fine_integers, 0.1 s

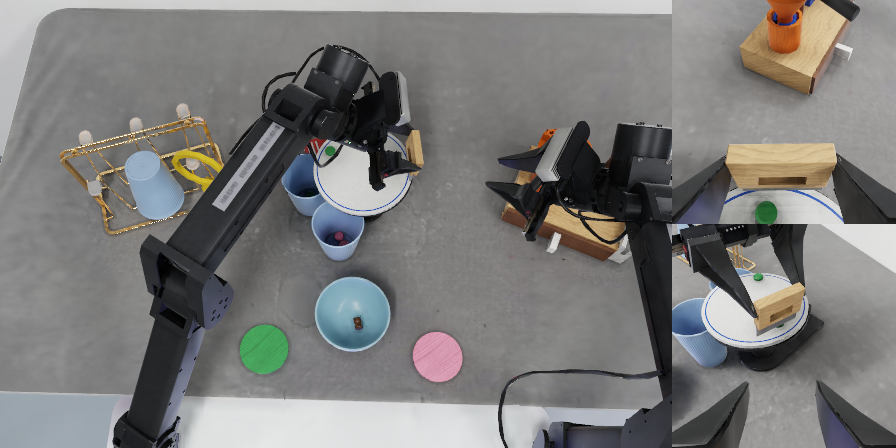R 375 -202 229, 42 76 -50, 87 -49 -1, 39. L 433 -81 192, 6 -76 -65, -100 -8 1, 58. Camera -2 2 976, 37 3 -93, 2 -100 -2
37459,-20241,22874,-20325,-11873,-11671,3893,43276,-8122,19161,17856,-16380,8214,5764

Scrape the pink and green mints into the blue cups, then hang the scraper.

37458,-20238,22878,-20333,-11903,-11663,4008,43496,-8138,19251,17934,-16386,8294,1628
